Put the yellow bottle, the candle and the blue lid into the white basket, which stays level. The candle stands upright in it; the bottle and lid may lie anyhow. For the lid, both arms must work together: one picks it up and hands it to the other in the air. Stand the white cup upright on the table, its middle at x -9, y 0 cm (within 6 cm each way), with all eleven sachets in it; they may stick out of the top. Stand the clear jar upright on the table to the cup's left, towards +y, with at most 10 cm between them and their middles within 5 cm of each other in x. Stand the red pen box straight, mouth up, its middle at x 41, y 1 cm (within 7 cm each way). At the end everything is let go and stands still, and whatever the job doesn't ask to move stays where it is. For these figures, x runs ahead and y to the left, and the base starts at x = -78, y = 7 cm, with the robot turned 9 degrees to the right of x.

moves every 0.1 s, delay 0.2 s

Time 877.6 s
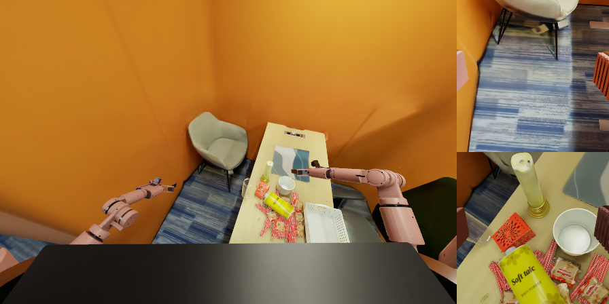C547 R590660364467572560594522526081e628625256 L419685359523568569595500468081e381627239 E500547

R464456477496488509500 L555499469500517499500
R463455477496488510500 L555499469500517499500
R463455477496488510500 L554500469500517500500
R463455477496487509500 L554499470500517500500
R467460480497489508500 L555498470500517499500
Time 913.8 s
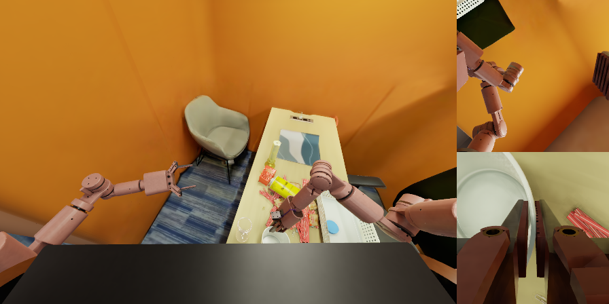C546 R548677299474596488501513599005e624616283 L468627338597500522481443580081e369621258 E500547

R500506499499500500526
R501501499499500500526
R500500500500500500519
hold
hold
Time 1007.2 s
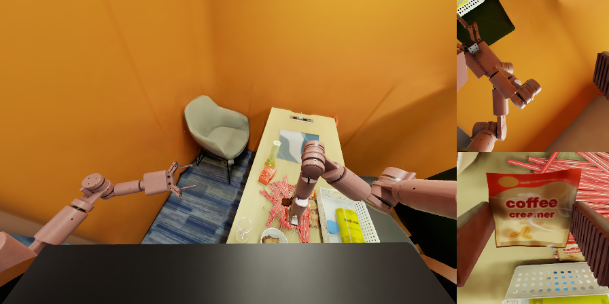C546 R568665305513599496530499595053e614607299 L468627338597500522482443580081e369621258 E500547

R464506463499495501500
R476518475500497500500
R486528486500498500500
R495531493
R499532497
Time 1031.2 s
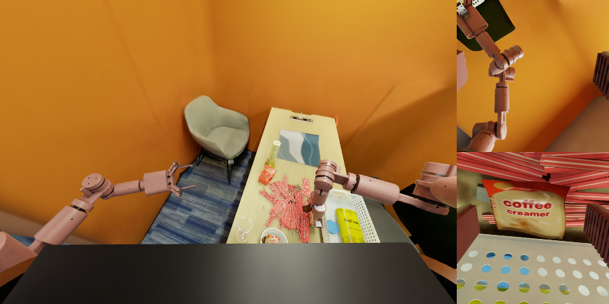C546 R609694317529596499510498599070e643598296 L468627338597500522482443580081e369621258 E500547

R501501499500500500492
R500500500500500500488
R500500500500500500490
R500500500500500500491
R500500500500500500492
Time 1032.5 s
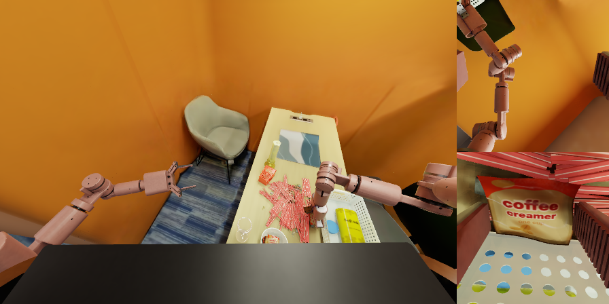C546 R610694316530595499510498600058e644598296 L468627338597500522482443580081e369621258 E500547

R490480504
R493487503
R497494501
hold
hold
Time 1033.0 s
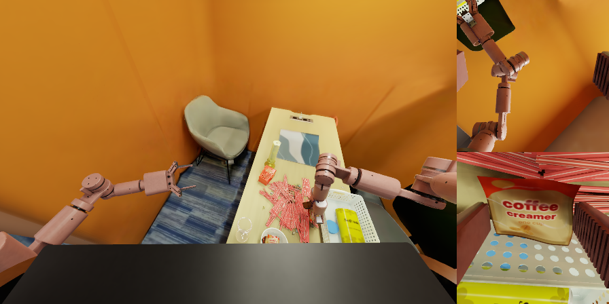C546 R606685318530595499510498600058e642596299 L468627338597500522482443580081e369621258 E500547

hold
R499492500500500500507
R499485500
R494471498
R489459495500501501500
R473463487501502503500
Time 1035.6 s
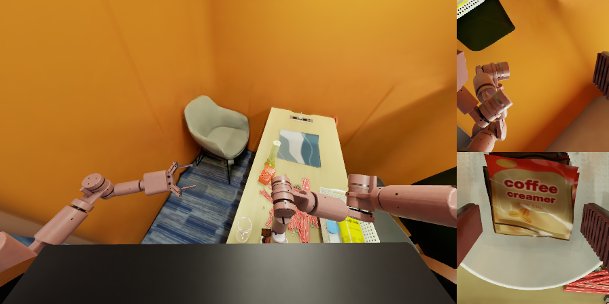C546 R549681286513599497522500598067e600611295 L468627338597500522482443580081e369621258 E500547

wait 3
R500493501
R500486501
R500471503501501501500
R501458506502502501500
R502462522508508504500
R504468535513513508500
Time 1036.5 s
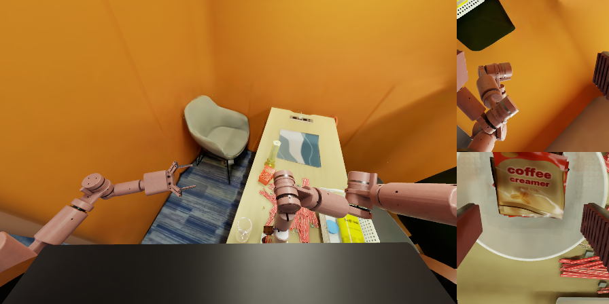C546 R550671287513599497523500597067e600609297 L468627338597500522482443580081e369621258 E500547

R507476541515515509500
R507482544516517509500
R508484545516517509500
R508485545516516509500
R509488545516517509500
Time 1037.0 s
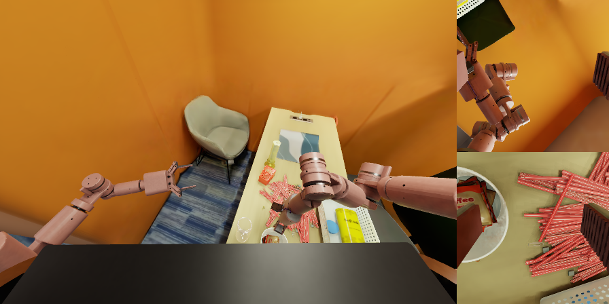C546 R553656307501598521550481585067e606605302 L468627338597500522482443580081e369621258 E500547

R509490546516517509500
R509492546516516509500
R509494546516517509500
R510497546516517508500
R510500546516517508500
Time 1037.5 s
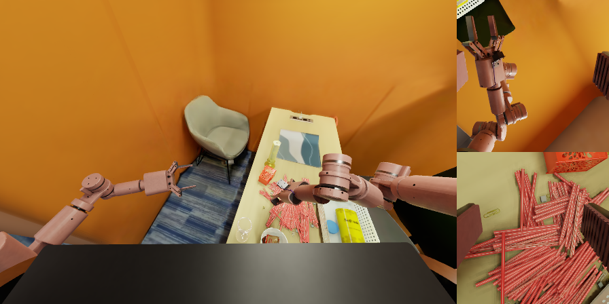C546 R556650334496585552578471555067e617605301 L468627338597500522482443580081e369621258 E500547

R510500546516517509500
R510500546516516509500
R510500546515517508500
R510500546515517508500
R509500546516517509500
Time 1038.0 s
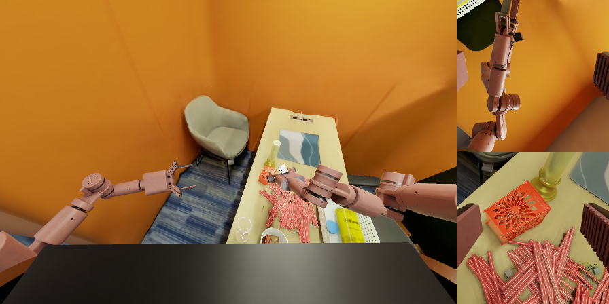C546 R561649361504564577595475516067e620609295 L468627338597500522482443580081e369621258 E500547

R509500545516517509500
R508499543515516508500
R508499542514515508500e466506493
R505499529510510506500e473504495
R503501516505506503500
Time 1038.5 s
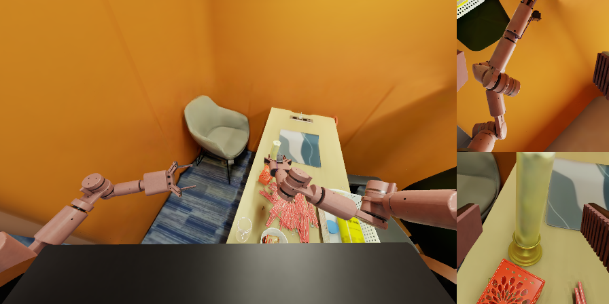C546 R566648387522540589597493479067e610614291 L468627338597500522482443580081e369621258 E500547

R501500508502503501500
hold
hold
hold
hold
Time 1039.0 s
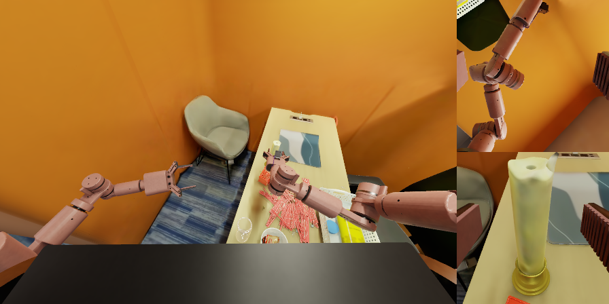C546 R567648393528535589596499471067e602614290 L468627338597500522482443580081e369621258 E500547

R502502504
R503504509
R506509518501501501500
R509514526
R510514527
R509513526
R507509518500500499492
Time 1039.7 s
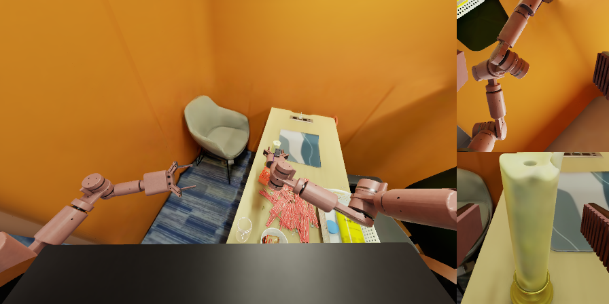C546 R570653402528534590595500470067e601612293 L468627338597500522482443580081e369621258 E500547

R504505511500500499492
R501503505500500500483
R500500501500500500483
R500500500500500500483
R500500500500500500483
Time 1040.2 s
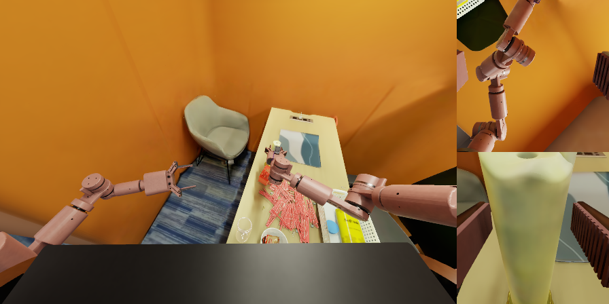C546 R573657409528534590595499470051e599610296 L468627338597500522482443580081e369621258 E500547

R500500500500500500483
R500500500500500500492
R500500500500500500492
R500500500500500500492
R501496500
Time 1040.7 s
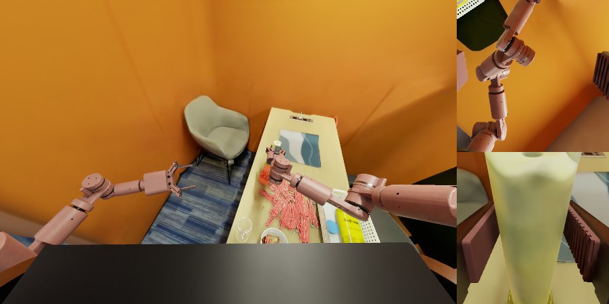C546 R573657409528534590595499470043e599610296 L468627338597500522482443580081e369621258 E500547

R500492500
R500483500
R500476500
R500481501
R500487501
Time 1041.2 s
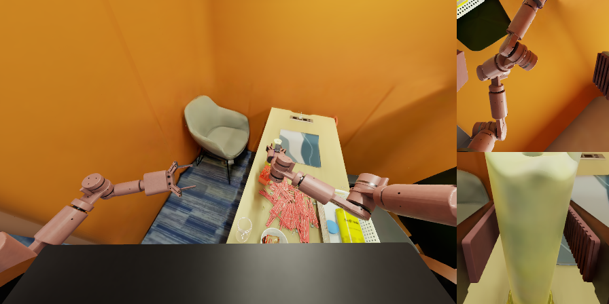C546 R572652409528535589595499470043e600610297 L468627338597500522482443580081e369621258 E500547

R500494500
hold
hold
hold
R500493500
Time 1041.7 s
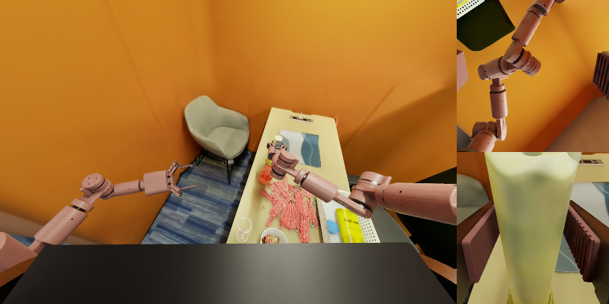C546 R572647409528535590595500470043e602609298 L468627338597500522482443580081e369621258 E500547

R501487500
R504473497
R506462494500501501490
R516461484500504501490
R525464473500506500490
R531478464501507500490
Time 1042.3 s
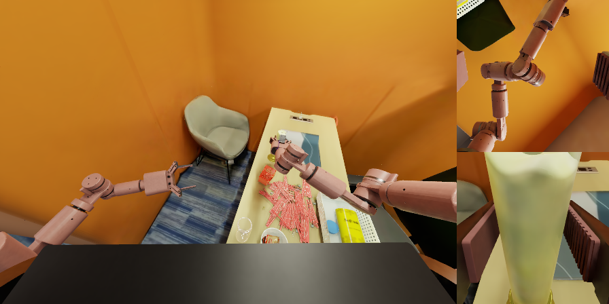C546 R575634406530535589595500468042e606608299 L468627338597500522482443580081e369621258 E500547

R537491458501508500490e517514480
R539498456500509500490e517515476
R539501455500509501490
R539501455500509500490
R540501455500509500490
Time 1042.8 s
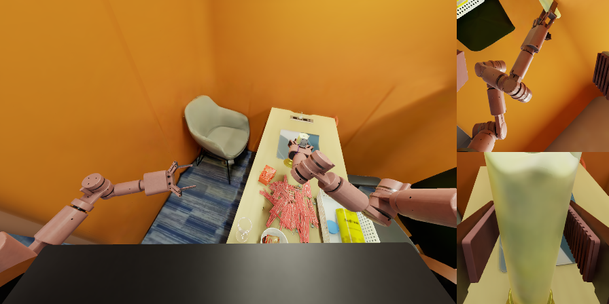C546 R594625385543535583589500454042e616613292 L468627338597500522482443580081e369621258 E500547

R539501455500509500490
R539501455500509500490e516508474
R539501455500509500490e517507473
R540502454499509500490
R537505457499509500490
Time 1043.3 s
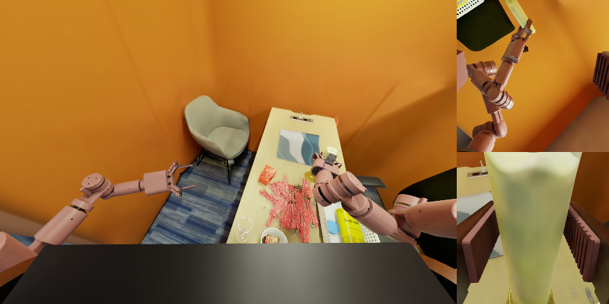C546 R617625360558535574579500438042e626616280 L468627338597500522482443580081e369621258 E500547

R535510459500508500490
R526526470500506500490
R518540480499504499490
R510547488
R503550496
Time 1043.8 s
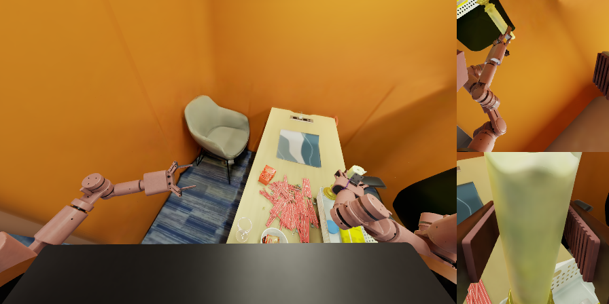C546 R634634340568535565569501427042e636617266 L468627338597500522482443580081e369621258 E500547

R501539498
R501527498
R500517499
R500511500e495503493
R500505500500500500528
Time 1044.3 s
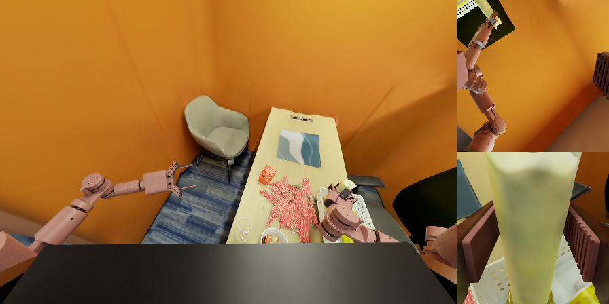C546 R636654337569535564568499427042e636618258 L468627338597500522482443580081e369621258 E500547

R501501499500501500528
R500500500500500500520
R500500500500500500505
hold
hold
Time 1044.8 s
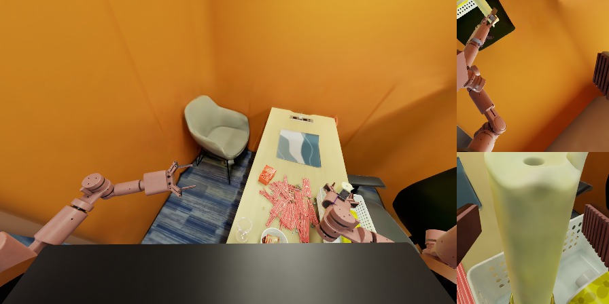C546 R636656338569535564568499427069e635619256 L468627338597500522482443580081e369621258 E500547

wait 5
R495498496
R491495492
R483487484
R475480478
R477470482
R483460488500500502500
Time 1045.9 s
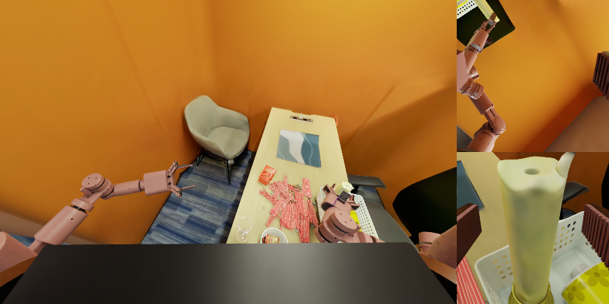C546 R631651332569534564568499427069e631620255 L468627338597500522482443580081e369621258 E500547

R483470501497500506500
R480483511493500509500
R476501522490500513500
R472518531487500516500
R472525535486501517506
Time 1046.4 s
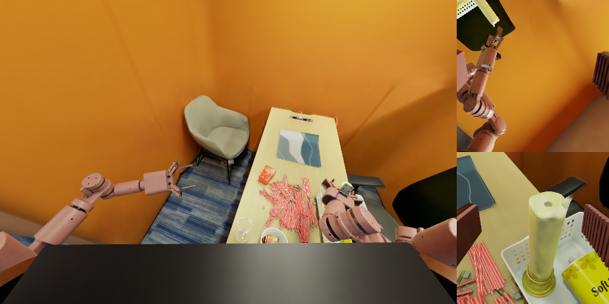C546 R620638332565547560568499427069e620622261 L468627338597500522482443580081e369621258 E500547

R471529537485501519506
R471531537484501519506
R471531537484501518500
R470530536484501518505e470487533
R470530536484501518500e472482535
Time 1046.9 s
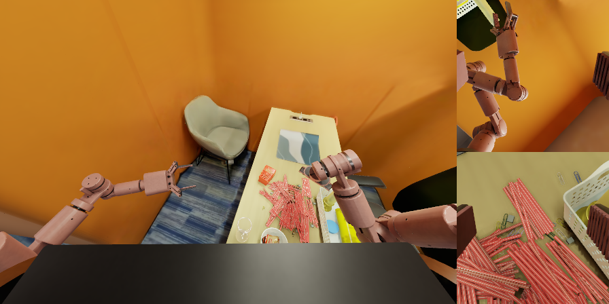C546 R604654350543581539568500426074e606620280 L468627338597500522482443580081e369621258 E500547

R472528532486501517505
R476524528488501515500
R484516519491500510500
R490508512495500506500
R496504505498500502500
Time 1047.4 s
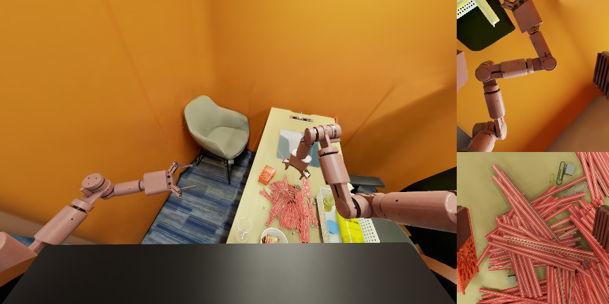C546 R589669367516598515567500426079e595611297 L468627338597500522482443580081e369621258 E500547

hold
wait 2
B500500506
B500500511
B500500515
B500500519
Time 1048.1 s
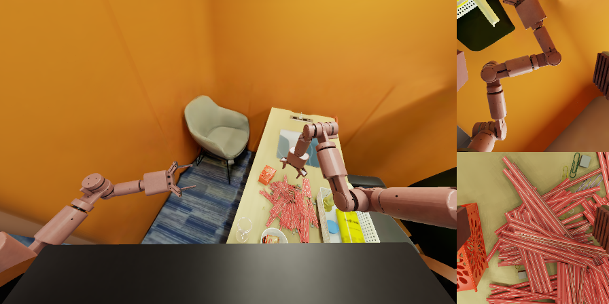C546 R587671370513598512567500426079e593608301 L468627338597500522481443580081e369621257 E500547

B500500520
B500500520
B500500520
B500500520
B501500520
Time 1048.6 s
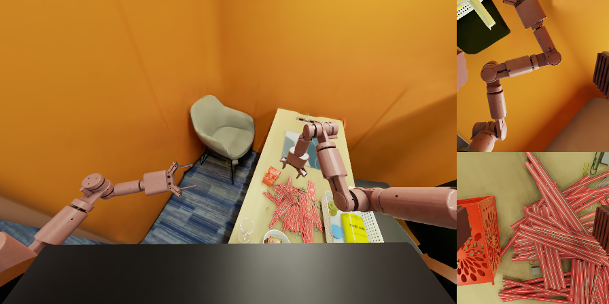C546 R587671370513598512567500426080e593608301 L467627338597500523481443580081e369621257 E500547

B500500520
B500500520
B500500520
B500500521
B500500520
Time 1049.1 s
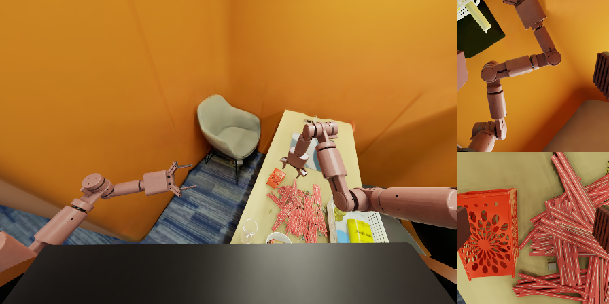C546 R581668371513598512567500426080e588605302 L462624339598500522482443580081e363618259 E500547

B500500520
B500500520
B500500520
B500500521
B501500515
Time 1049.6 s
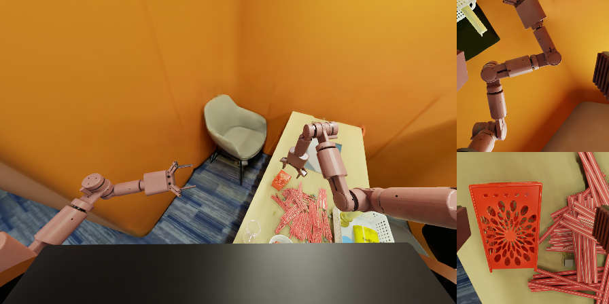C546 R581668371513598512567500426080e588605302 L462624339598500522482443580081e363618259 E500547

B501500509
hold
hold
hold
hold
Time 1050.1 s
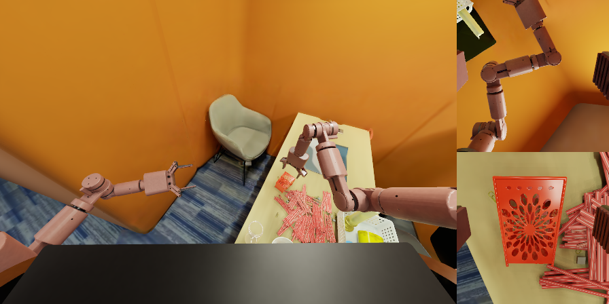C546 R582668370513598512566500425080e588605302 L462624339598500522482443580081e363618260 E500547

hold
R500505501
R501510503
R503520504499501500500
R504530504
R502532502
R502531500
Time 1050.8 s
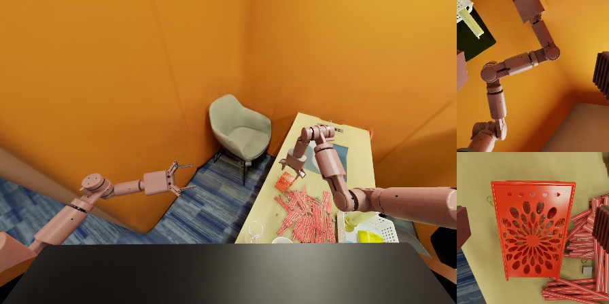C546 R583675372513598511566500425080e588605302 L462624339598500522482443580081e363618260 E500547

R501522499500500500495
R500513499500500501495
R500506499499500501495
R501501500499501500495
R500500501500500500495
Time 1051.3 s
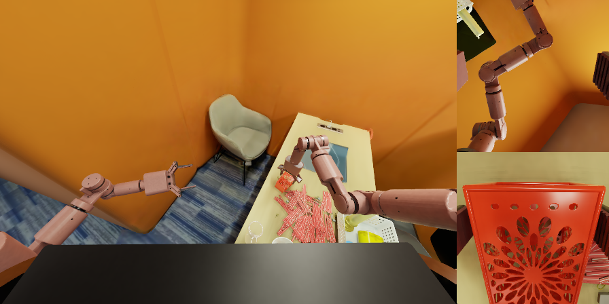C546 R584687372513599511566500425076e588606300 L462624339598500522482443580081e363618260 E500547

R500500500500500500495
R500500500500500500495
R500500500500500500495
R500500500500500500495
R500500500500500500495
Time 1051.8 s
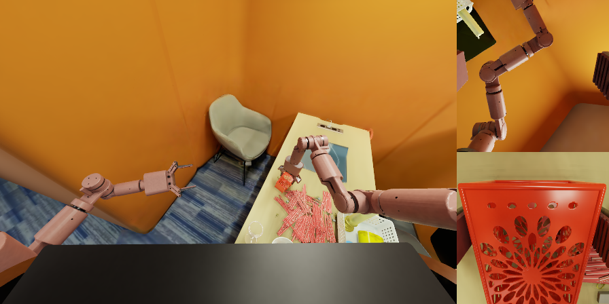C546 R584687372512599510566500425069e588606301 L462624339598500522482443580081e363618260 E500547

R500498499502500498495
R499495499504500496495
R497488497507500492508
R495481496510500488500
R493478495511500488500
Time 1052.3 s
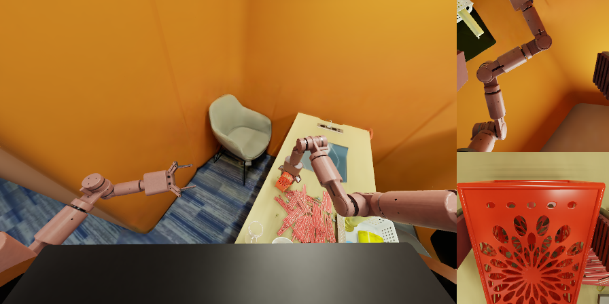C546 R584684373518597516566500425067e587608298 L462624339598500522482443580081e363618260 E500547

R493476495511499488500
R495483496507499491500
R496491498504500495500
R498496499
hold
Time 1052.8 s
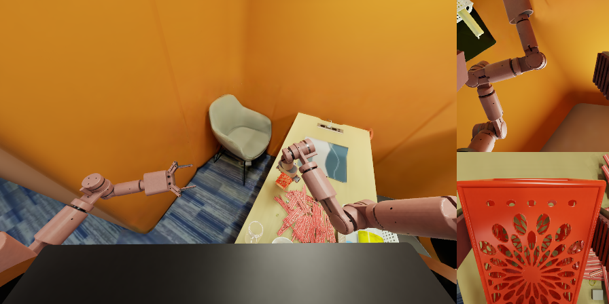C546 R581674371537588532566500425067e582612289 L462624339598500522482443580081e363618260 E500547

hold
hold
R504499503503499498500
R508498506505497496500
R516498511510495492500
R522497515515494488500
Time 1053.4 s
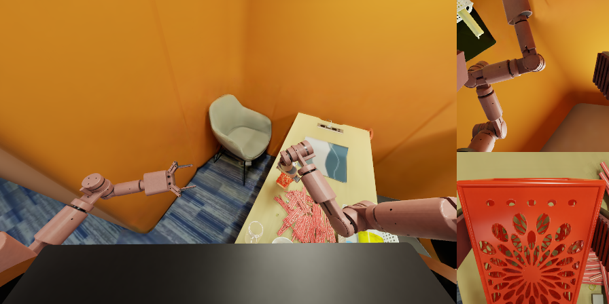C546 R582673371539585535567500426067e583613287 L462624339598500522482443580081e363618260 E500547

R525497515516493486500
R526496517516492485500
R526496517516492485500
R526497516517492485500
R526497516517492485500
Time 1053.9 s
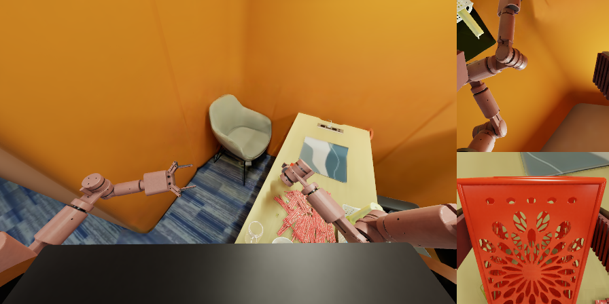C546 R594670381550559563576504436067e593618278 L462624339598500522482443580081e363618260 E500547

R526497517516492485500
R522503514514493487500
R518510512511494489500
R509514507505497494500
R502516502
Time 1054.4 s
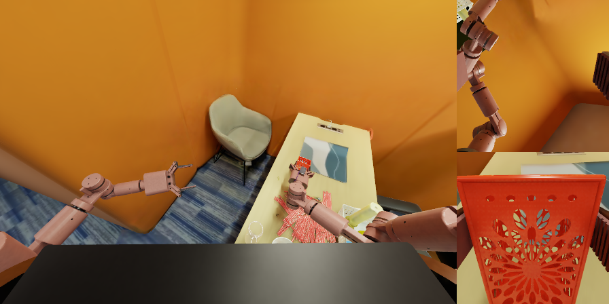C546 R608670389551522583585502448067e600619275 L462624339598500522482443580081e363618260 E500547

R497510498
R495506494
R494505492
R495503491
R496503492
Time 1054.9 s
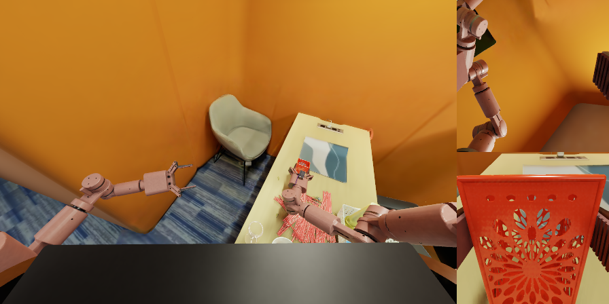C546 R608676389550519585586500449067e595618278 L462624339598500522482443580081e363618260 E500547

R496503493
R497502497501500499515
R499501499501500499515
R499500500500500500511
hold
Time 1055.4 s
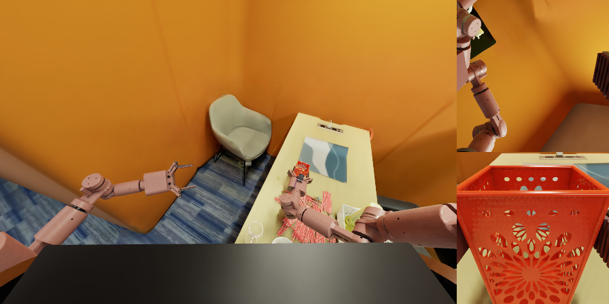C546 R607677386550518585586500449074e594618277 L462624339598500522482443580081e363618260 E500547

hold
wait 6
R498495496498500501500
R496490492496500502500
R492478484491500506500
R488467478486500509500
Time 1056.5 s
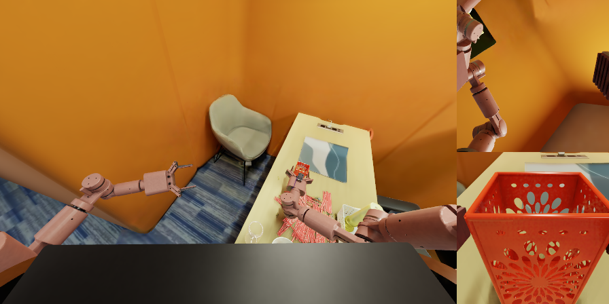C546 R605675385549520585586499450080e596619274 L462624339598500522482443580081e363618260 E500547

R489463479483500512500
R490463483481500513500
R493471490487500510500
R495481496493500507500
R499492498497500503500
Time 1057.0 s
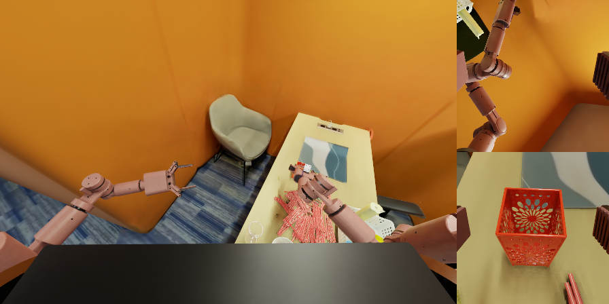C546 R599659375543553573587499450080e608621267 L462624339598500522482443580081e363618260 E500547

R500497500
hold
hold
hold
hold
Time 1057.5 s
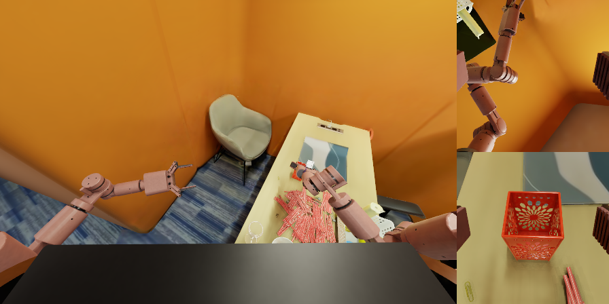C546 R599655374541558571586500450080e609620270 L462624339598500522482443580081e363618260 E500547

hold
hold
hold
hold
hold
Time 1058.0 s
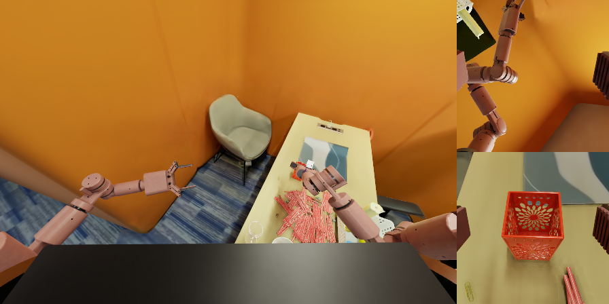C546 R599655374541558571586500450080e609620270 L462624339598500522482443580081e363618260 E500547

hold
hold
hold
hold
